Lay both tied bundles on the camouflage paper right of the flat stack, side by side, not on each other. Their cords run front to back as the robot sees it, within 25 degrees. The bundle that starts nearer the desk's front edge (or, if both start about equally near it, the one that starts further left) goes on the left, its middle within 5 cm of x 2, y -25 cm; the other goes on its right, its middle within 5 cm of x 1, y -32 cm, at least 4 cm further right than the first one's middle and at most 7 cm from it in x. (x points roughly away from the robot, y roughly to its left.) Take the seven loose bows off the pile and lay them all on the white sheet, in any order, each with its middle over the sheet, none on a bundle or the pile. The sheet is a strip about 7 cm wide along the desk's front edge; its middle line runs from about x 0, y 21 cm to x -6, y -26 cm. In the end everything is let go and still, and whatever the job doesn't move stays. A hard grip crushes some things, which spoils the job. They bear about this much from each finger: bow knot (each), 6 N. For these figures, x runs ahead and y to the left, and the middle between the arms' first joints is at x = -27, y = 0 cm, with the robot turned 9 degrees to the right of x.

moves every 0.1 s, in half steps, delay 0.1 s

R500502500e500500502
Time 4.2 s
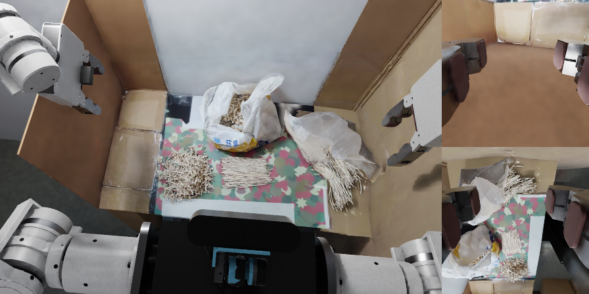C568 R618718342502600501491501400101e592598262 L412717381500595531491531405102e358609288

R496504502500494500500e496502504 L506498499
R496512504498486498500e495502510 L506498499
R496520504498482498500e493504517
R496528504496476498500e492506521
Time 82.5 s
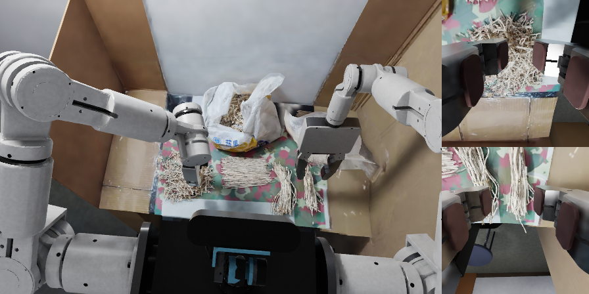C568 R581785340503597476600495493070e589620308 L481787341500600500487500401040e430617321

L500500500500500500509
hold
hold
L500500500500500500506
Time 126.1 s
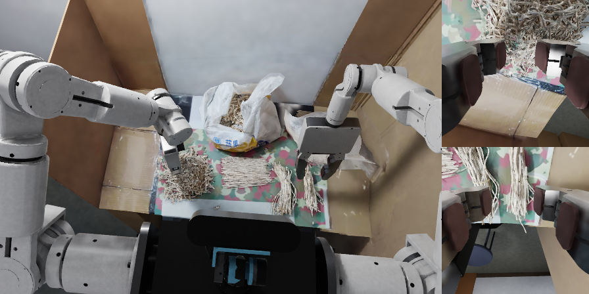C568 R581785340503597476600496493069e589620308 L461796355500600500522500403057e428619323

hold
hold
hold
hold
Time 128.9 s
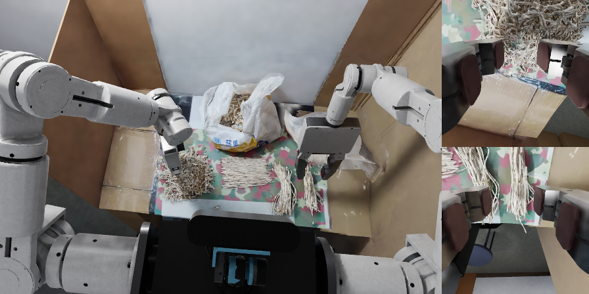C568 R581785340503597476600496493070e589620308 L461796355500600500522500403048e428619323

hold
hold
hold
L500500500500500500507
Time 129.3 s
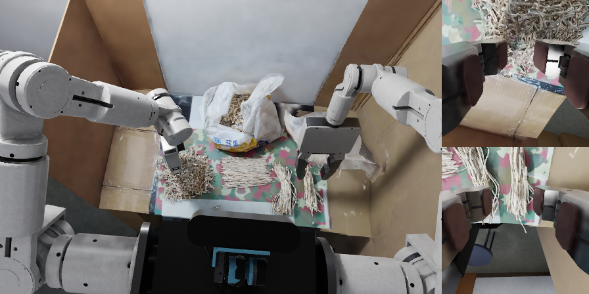C568 R581785340503597476600496493070e589620308 L461796355500600500522500403054e428619323

hold
hold
L500500500500500500509
hold
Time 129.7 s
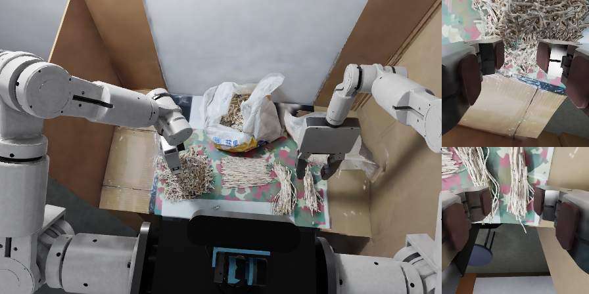C568 R581785340503597476600496493069e589620308 L461796355500600500522500403049e428619323

hold
L500500500500500500505
hold
L500500500500500500507
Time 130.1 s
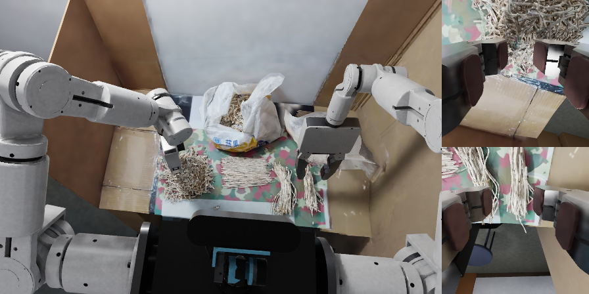C568 R581785340503597476600496493070e589620308 L461796355500600500522500403056e428619323

hold
hold
L500500500500500500508
hold
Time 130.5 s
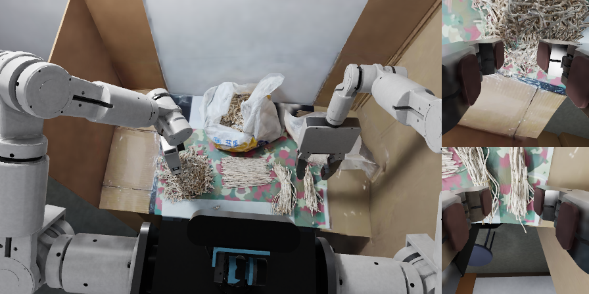C568 R581785340503597476600496493069e589620308 L461796355500600500522500403049e428619323

hold
L500500500500500500506
hold
hold
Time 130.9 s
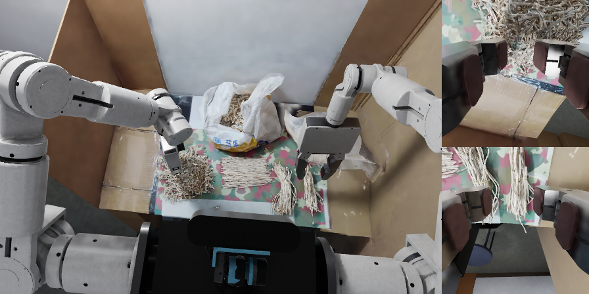C568 R581785340503597476600496493070e589620308 L461796355500600500522500403055e428619323

hold
hold
L500500500500500500506
hold
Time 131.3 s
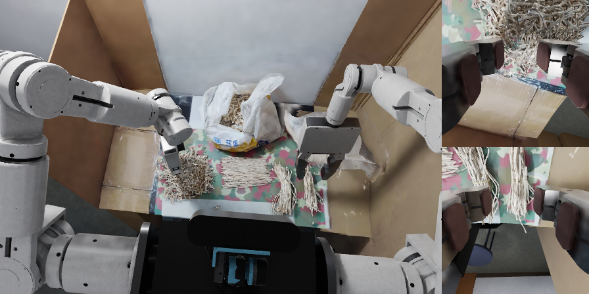C568 R581785340503597476600496493070e589620308 L461796355500600500522500403047e428619323

hold
L500502500500500500506
L500500500
L500500500500500500505
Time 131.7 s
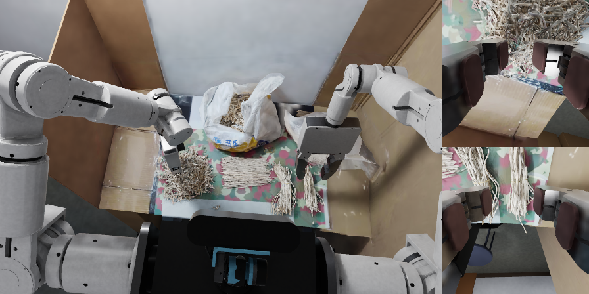C568 R581785340503597476600496493070e589620308 L462796355500600500522500403050e428619323

hold
hold
L500500500500500500508
hold
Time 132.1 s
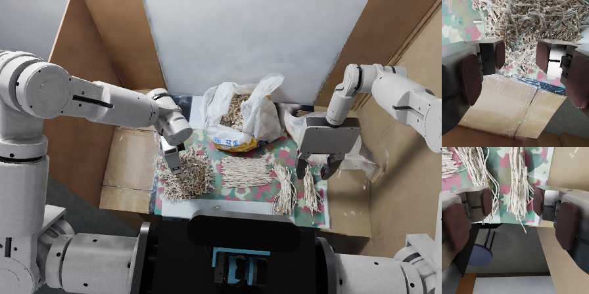C568 R581785340503597476600496493070e589620308 L462796355500600500522500403049e428619323

hold
L500500500500500500508
hold
hold
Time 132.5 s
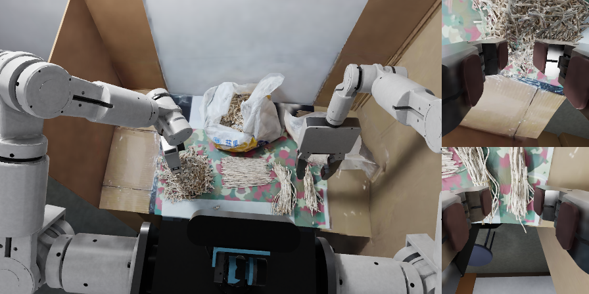C568 R581785340503597476600496493070e589620308 L462796355500600500522500403048e428619323

L498500500500500500506
hold
L500500500500500500506
hold
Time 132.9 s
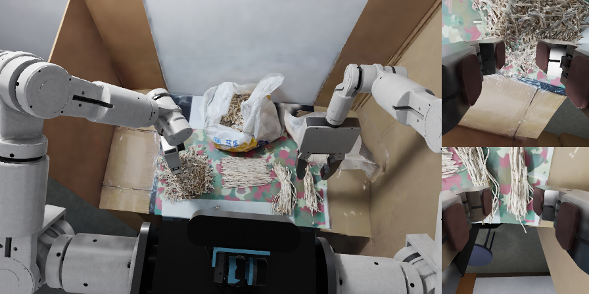C568 R581785340503597476600496493070e589620308 L462796355500600500522500403050e428619323

hold
L500500500500500500509
hold
hold
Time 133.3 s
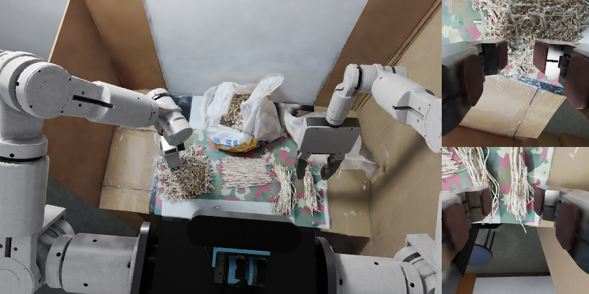C568 R581785340503597476600496493069e589620308 L462796355500600500522500403047e428619323

L500500500500500500507
hold
hold
hold
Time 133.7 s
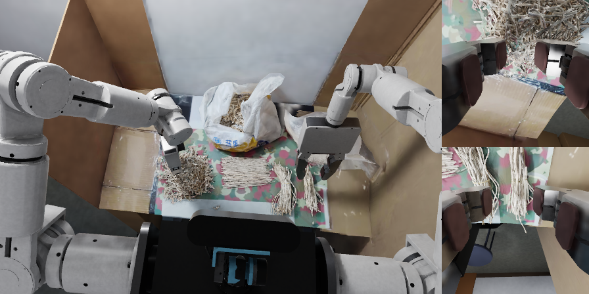C568 R581785340503597476600496493070e589620308 L462796355500600500522500403053e428619323

hold
L500500500500500500507
hold
hold
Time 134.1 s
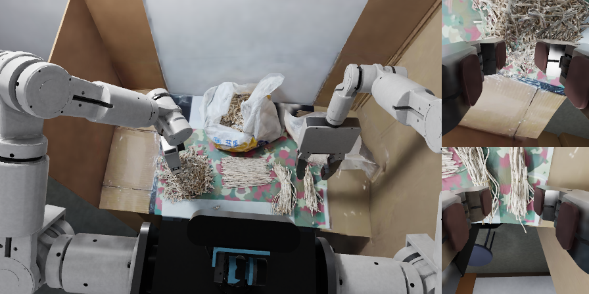C568 R581785340503597476600496493069e589620308 L462796355500600500522500403049e428619323

L500500500500500500509
hold
hold
L500500500500500500508
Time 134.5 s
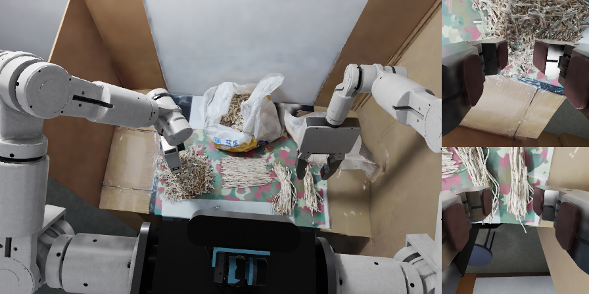C568 R581785340503597476600496493070e589620308 L462796355500600500522500403050e428619323

hold
hold
hold
hold
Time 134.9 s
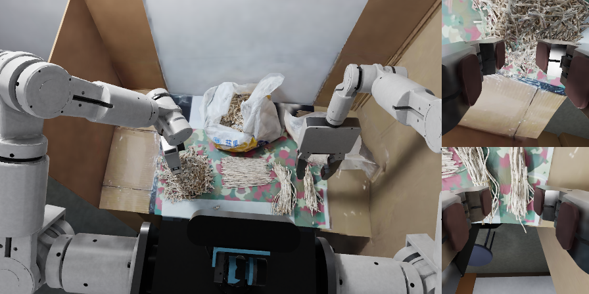C568 R581785340503597476600496493069e589620308 L462796355500600500522500403044e428619323

L500500498500500500506
hold
hold
L500500500500500500509
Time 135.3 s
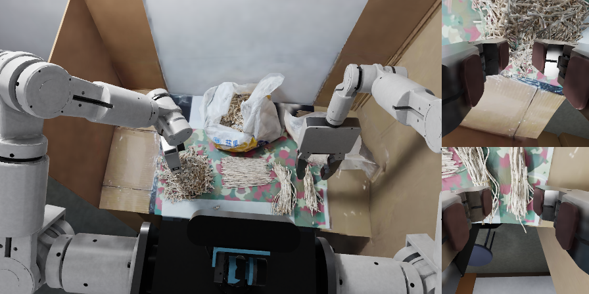C568 R581785340503597476600496493070e589620308 L462796355500600500522500403050e428619323

hold
hold
L500500500500500500508
hold
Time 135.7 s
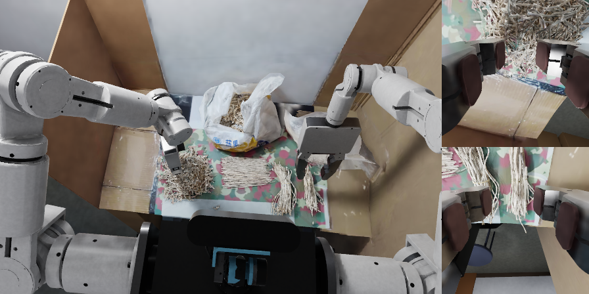C568 R581785340503597476600496493069e589620308 L462796355500600500522500403045e428619323

hold
hold
hold
L500500500500500500507
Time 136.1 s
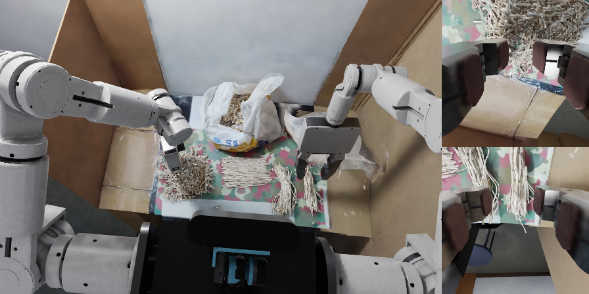C568 R581785340503597476600496493069e589620308 L462796355500600500522500403051e428619323

hold
hold
L500500502500500500509
hold
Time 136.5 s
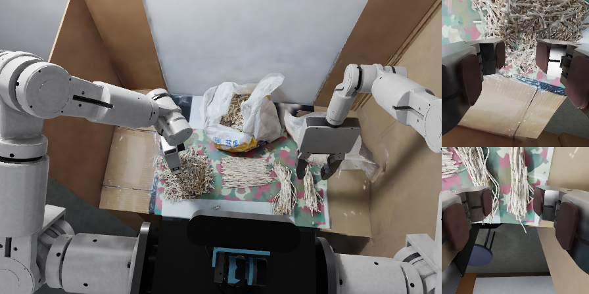C568 R581785340503597476600496493070e589620308 L462796355500600500522500403047e428619323

hold
L500500500500500500507
hold
hold
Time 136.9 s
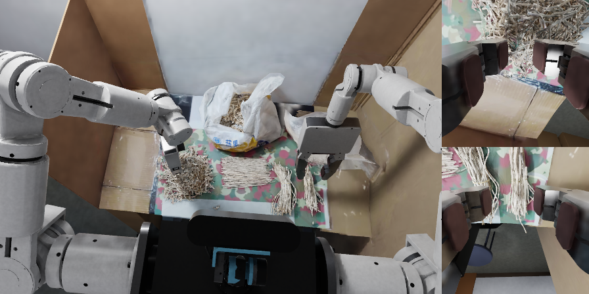C568 R581785340503597476600496493070e589620308 L462796355500600500522500403050e428619323

hold
hold
L500500500500500500508
hold
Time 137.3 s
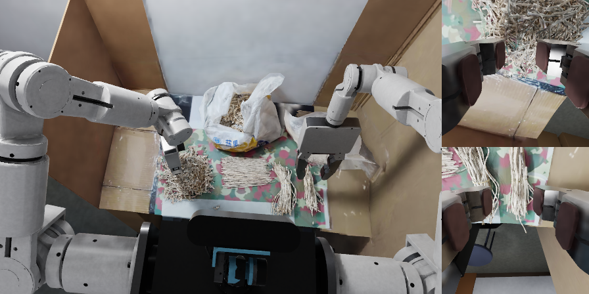C568 R581785340503597476600496493070e589620308 L462796355500600500522500403049e428619323

hold
L500500500500500500508
hold
hold
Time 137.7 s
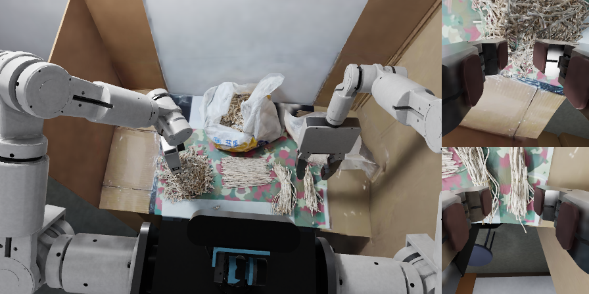C568 R581785340503597476600496493069e589620308 L462796355500600500522500403048e428619323

L500500500500500500506
hold
L500500500500500500507
hold
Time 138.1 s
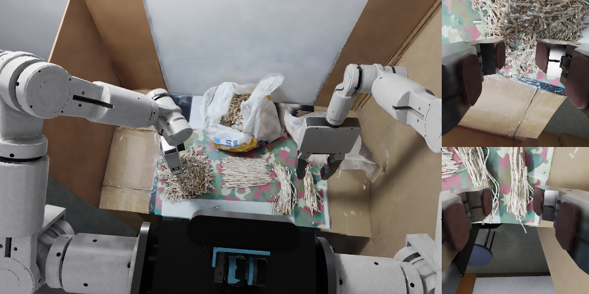C568 R581785340503597476600496493070e589620308 L462796355500600500522500403047e428619323

hold
L500500500500500500508
hold
hold
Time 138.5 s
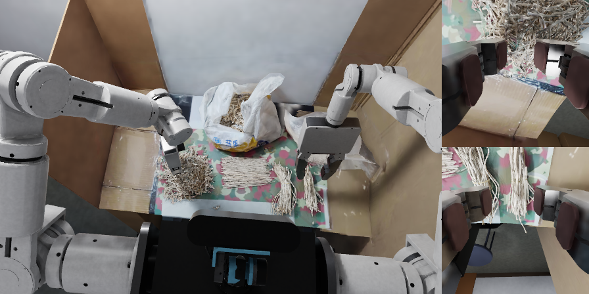C568 R581785340503597476600496493070e589620308 L462796355500600500522500403049e428619323

L500500500500500500508
hold
hold
hold
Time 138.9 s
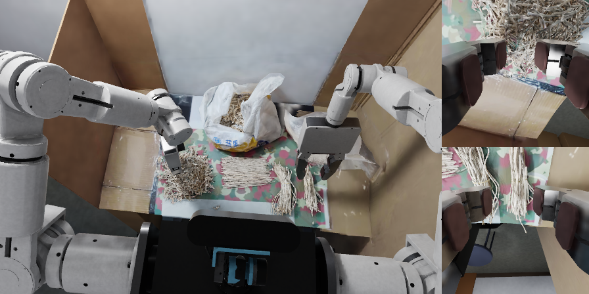C568 R581785340503597476600496493070e589620308 L462796355500600500522500403052e428619323

hold
L500500500500500500507
hold
hold
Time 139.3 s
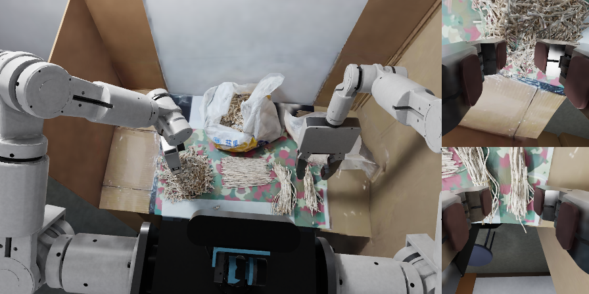C568 R581785340503597476600496493070e589620308 L462796355500600500522500403049e428619323

L500500500500500500508
hold
hold
L500500500500500500505
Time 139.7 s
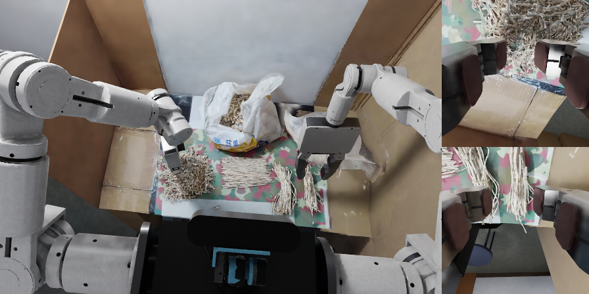C568 R581785340503597476600496493070e589620308 L462796355500600500522500403052e428619323

hold
L498500500500500502506
hold
hold
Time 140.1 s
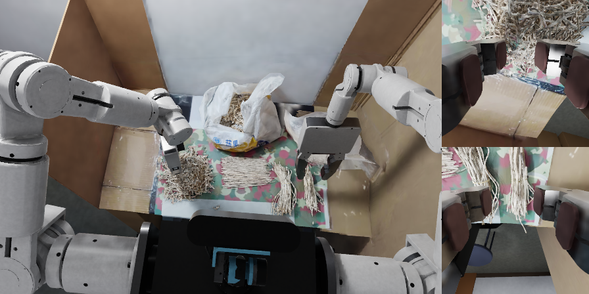C568 R581785340503597476600496493070e589620308 L461796355499600500522500403049e429619323

L500500500500500500509
hold
hold
L500500500500500500505
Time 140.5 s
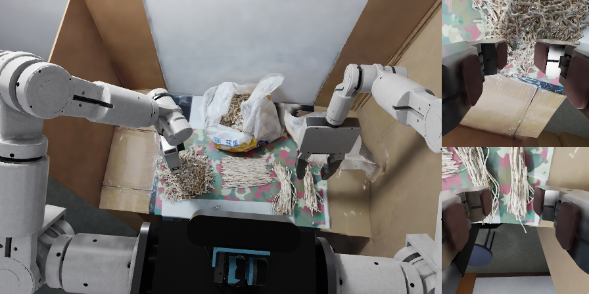C568 R581785340503597476600496493070e589620308 L461796355499600500522500403053e429619323

hold
L500500498500500500508
hold
hold
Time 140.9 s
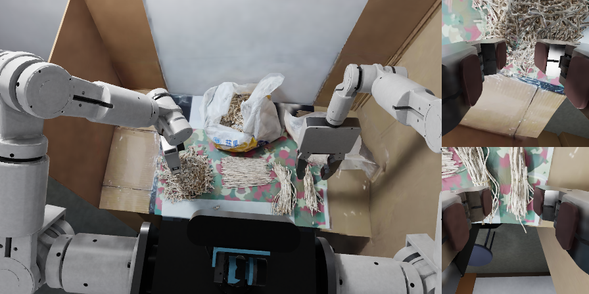C568 R581785340503597476600496493070e589620308 L461796355499600500522500403044e429619323

L500500502500500500506
hold
hold
L500500498500500500505
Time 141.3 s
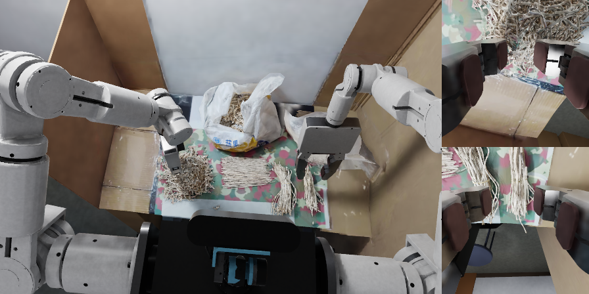C568 R581785340503597476600496493069e589620308 L461796355499600500522500403047e429619323

hold
L500500500500500500506
hold
hold
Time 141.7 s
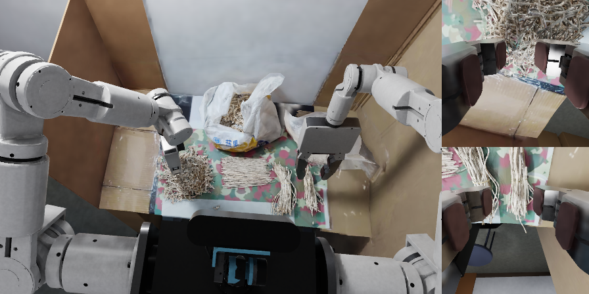C568 R581785340503597476600496493070e589620308 L461796355499600500522500403041e429619323

L500500500500500500508
hold
hold
L500500500500500500508
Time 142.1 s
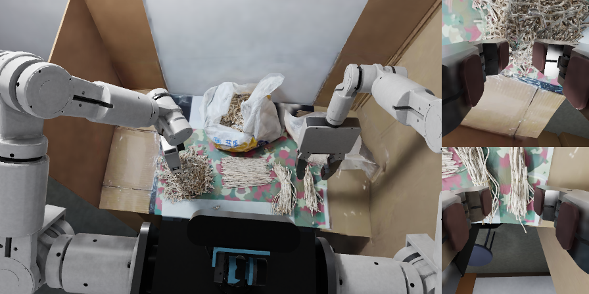C568 R581785340503597476600496493069e589620308 L461796355499600500522500403048e429619323

hold
hold
L500500500500500500506
hold
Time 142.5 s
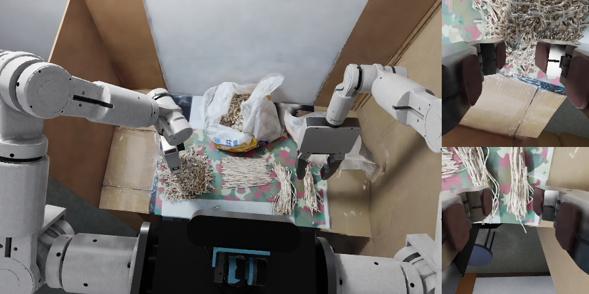C568 R581785340503597476600496493070e589620308 L461796355499600500522500403046e429619323

L500500500500500500505
hold
hold
L500500500500500500508
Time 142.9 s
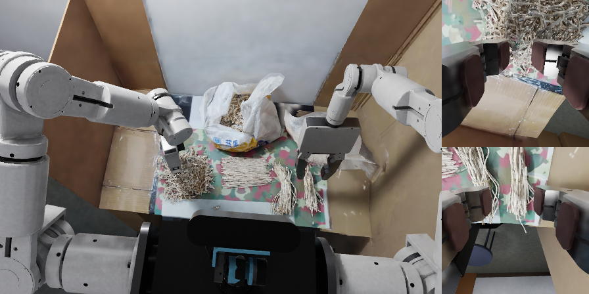C568 R581785340503597476600496493069e589620308 L461796355499600500522500403049e429619323

hold
hold
L500500500500500500509
hold
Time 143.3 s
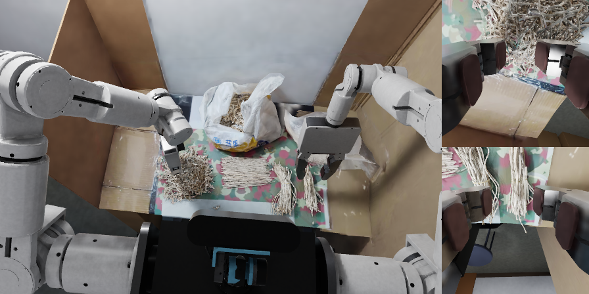C568 R581785340503597476600496493070e589620308 L461796355499600500522500403045e429619323

hold
L500500500500500500506
hold
L500500500500500500507
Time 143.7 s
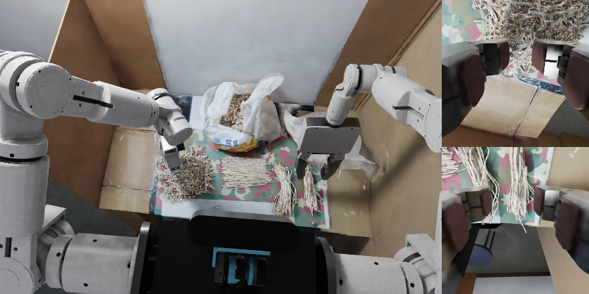C568 R581785340503597476600496493070e589620308 L461796355499600500522500403050e429619323

hold
hold
L500500500500500500509
hold
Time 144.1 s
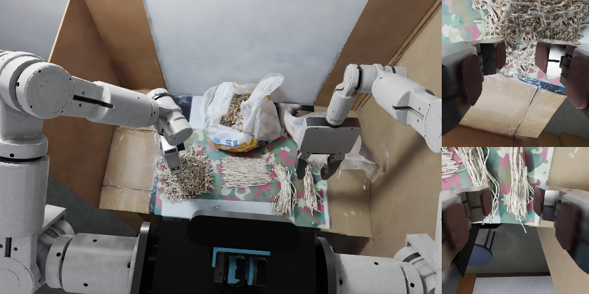C568 R581785340503597476600496493070e589620308 L461796355499600500522500403045e429619323

hold
L502500500500500500507
hold
L500500500500500500505
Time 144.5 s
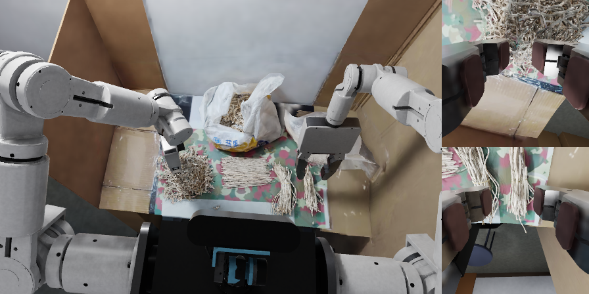C568 R581785340503597476600496493070e589620308 L461796355499600500522500403050e429619323

hold
hold
L500500500500500500508
hold
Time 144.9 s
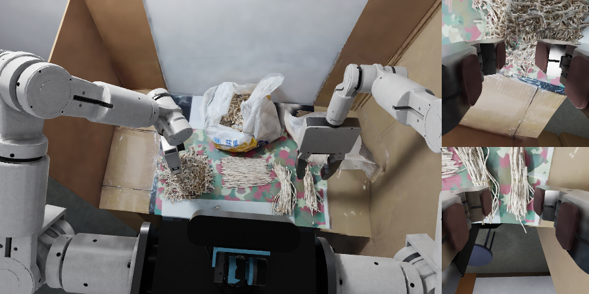C568 R581785340503597476600496493070e589620308 L461796355499600500522500403046e429619323

hold
L500500500500500500508
hold
L500500500500500500505
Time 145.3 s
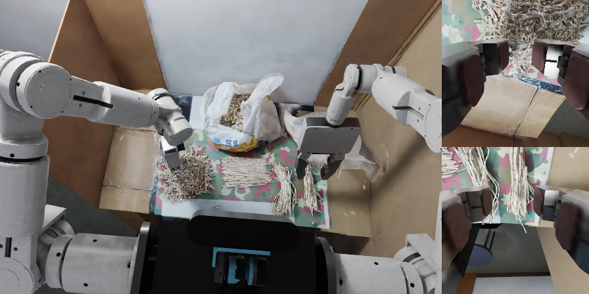C568 R581785340503597476600496493069e589620308 L461796355499600500522500403048e429619323

hold
hold
L500500500500500500507
hold
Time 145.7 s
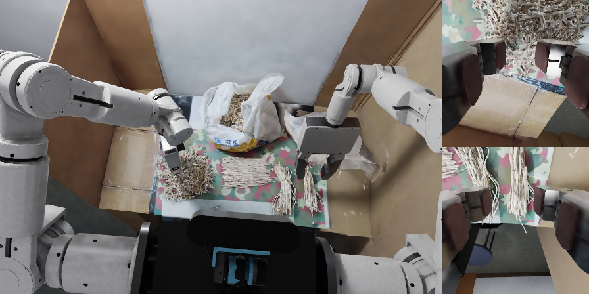C568 R581785340503597476600496493069e589620308 L461796355499600500522500403045e429619323

hold
L500500500500500500509
hold
hold
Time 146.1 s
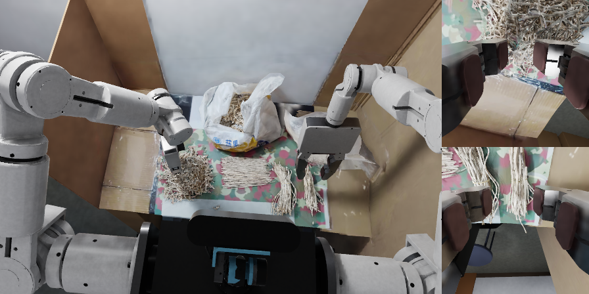C568 R581785340503597476600496493070e589620308 L461796355499600500522500403048e429619323

L500500500500500500508
hold
hold
hold
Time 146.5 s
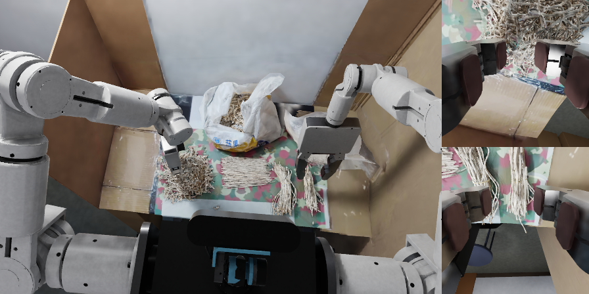C568 R581785340503597476600496493070e589620308 L461796355499600500522500403051e429619323

hold
L500500500500500500507
hold
hold
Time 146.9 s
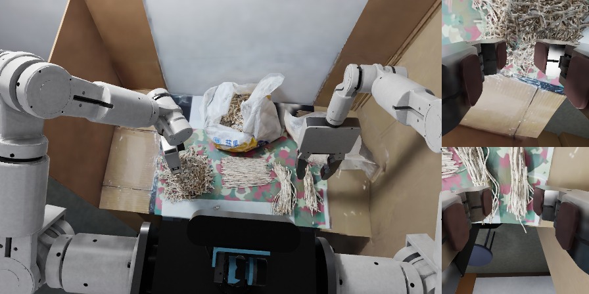C568 R581785340503597476600496493070e589620308 L461796355499600500522500403042e429619323

L500500500500500500508
hold
hold
L500500500500500500509
